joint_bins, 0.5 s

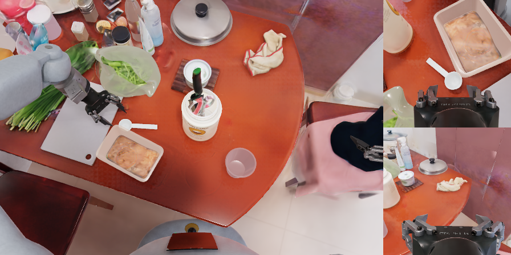R joints -124 42 90 113 42 -30 -48, 355 -470 264, 74 33 -58, 41 -91 0, 99. L joints 156 44 -78 -69 -16 -42 45, 480 241 64, -17 -42 -89, -62 75 -24, 63. Camera 96 0 1020, 34 -1 -94, -2 -100 0

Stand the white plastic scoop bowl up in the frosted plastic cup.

128 128 128 128 128 128 128 251 137 133 128 129 134 133 117 158
